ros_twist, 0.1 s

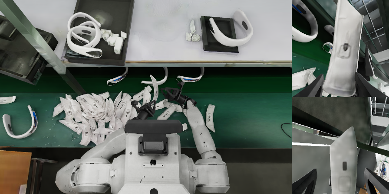R 494 -87 211, 34 82 47, 27 39 -88, 67. L 407 -10 212, 83 -51 -22, -12 -55 83, 43. Camera 16 15 1386, 34 1 -94, 0 -100 -1

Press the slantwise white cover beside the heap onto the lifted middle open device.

right_twist: {linear: {x: -0.032, y: 0.052, z: -0.022}, angular: {x: -0.04, y: 0.04, z: 0.13}}
right_gripper: {position: 0.068}
left_twist: {linear: {x: 0.021, y: -0.006, z: 0.021}, angular: {x: -0.16, y: -0.04, z: 0.13}}
left_gripper: {position: 0.034}
